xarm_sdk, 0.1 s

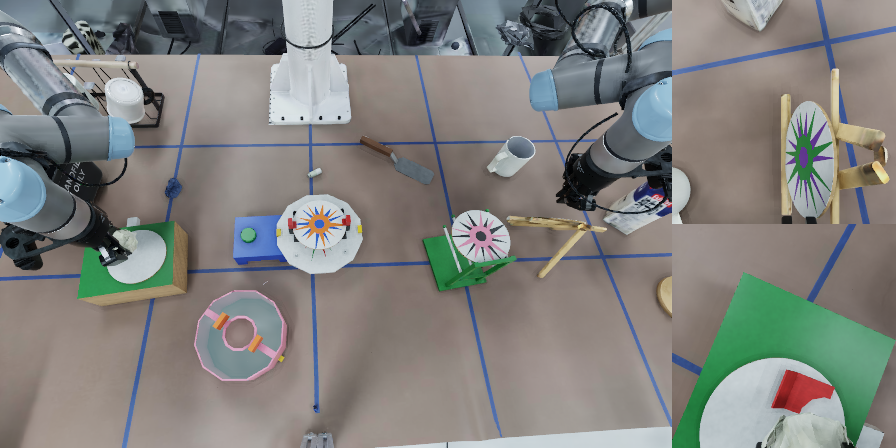R 572 -423 150, -14 -8 -99, -86 -48 16, 53. L 525 563 204, -7 20 -98, 98 -17 -10, 12. Camera 852 -1 823, -41 6 -91, 6 100 4
right.set_servo_cartesian([572.4, -422.8, 149.9, 170.9, -0.1, -61.1])
right.set_gripper_position(516)
left.set_servo_cartesian([525.2, 563.1, 204.5, -174.1, -10.4, 79.4])
left.set_gripper_position(119)

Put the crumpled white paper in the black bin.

right.set_servo_cartesian([493.0, -509.8, 192.4, 174.1, -0.2, -61.6])
right.set_gripper_position(130)
left.set_servo_cartesian([525.2, 563.0, 204.5, -174.2, -10.4, 79.4])
left.set_gripper_position(123)
